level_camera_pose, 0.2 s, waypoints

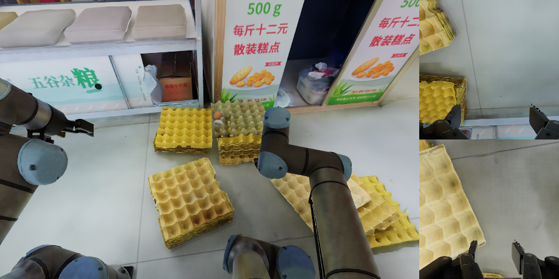R 248 694 455, 18 98 6, -98 18 -3, 48. L -434 492 468, -1 88 47, -100 1 -5, 87. Camera 920, 0 74 67, 100 0 0
R562674364518598506402518497048 L392623367499588547400501495087

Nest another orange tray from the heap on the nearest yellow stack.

R581673367522597502405521522048
